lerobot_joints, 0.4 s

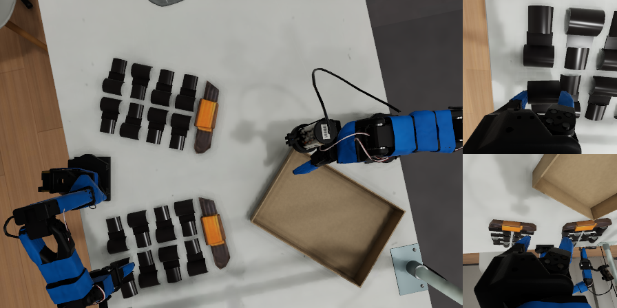R joints 6 -49 41 59 91, 1 -112 131, 3 63 -77, -100 7 2, 49. L joints 76 2 18 67 95, -196 279 46, -4 0 -100, 14 -99 0, 41. Camera 1 4 710, 2 0 -100, -14 -99 -1
{"right_j1.pos": 5.5, "right_j2.pos": -48.7, "right_j3.pos": 40.7, "right_j4.pos": 58.8, "right_j5.pos": 90.9, "right_grip.pos": 43, "left_j1.pos": 76.2, "left_j2.pos": 2.1, "left_j3.pos": 18.1, "left_j4.pos": 67.2, "left_j5.pos": 94.7, "left_grip.pos": 36}

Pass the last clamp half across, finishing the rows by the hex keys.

{"right_j1.pos": 5.4, "right_j2.pos": -48.5, "right_j3.pos": 40.7, "right_j4.pos": 58.8, "right_j5.pos": 90.8, "right_grip.pos": 43, "left_j1.pos": 79.9, "left_j2.pos": 4.9, "left_j3.pos": 15.2, "left_j4.pos": 69.9, "left_j5.pos": 94.5, "left_grip.pos": 16}
